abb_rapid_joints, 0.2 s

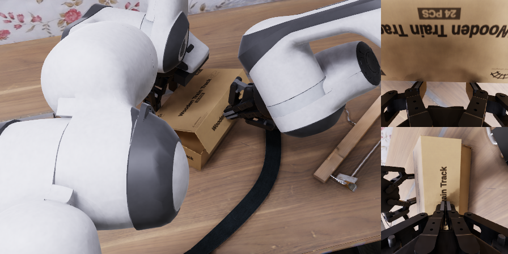R joints -47 33 63 -133 64 185 -62, 588 -114 117, 46 45 -77, -54 -54 -64, 1. L joints -15 51 -7 -75 10 127 66, 711 3 59, 4 3 -100, -70 72 -1, 61. Camera 20 115 871, 58 -14 -80, -24 -97 0
T_ROB_R: MoveAbsJ [-46.6,33.3,63.1,-132.5,64.4,185.0,-62.0], vmax, fine, tool0;
T_ROB_R: g_MoveTo 1.4;
T_ROB_L: MoveAbsJ [-14.9,51.2,-6.8,-75.0,9.8,127.4,66.0], vmax, fine, tool0;
T_ROB_L: g_MoveTo 60.8;

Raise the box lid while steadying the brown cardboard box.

T_ROB_R: MoveAbsJ [-42.4,24.0,58.7,-132.3,63.6,177.2,-55.2], vmax, fine, tool0;
T_ROB_R: g_MoveTo 0.0;
T_ROB_L: MoveAbsJ [-14.6,51.7,-7.5,-74.3,9.3,126.1,66.7], vmax, fine, tool0;
T_ROB_L: g_MoveTo 60.9;
